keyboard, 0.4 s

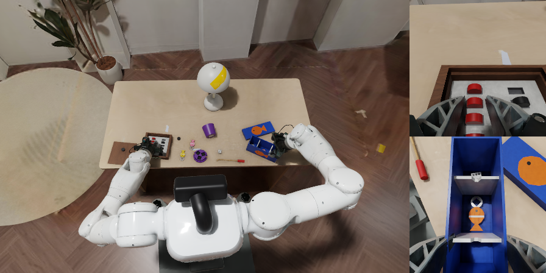R 345 1187 557, -34 92 18, 45 -1 89, 60. L -291 1228 622, 9 62 78, 99 -1 -11, 25. Camera 1251, 0 88 47, 100 0 0

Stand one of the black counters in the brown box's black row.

R> s1 z18 L> x1
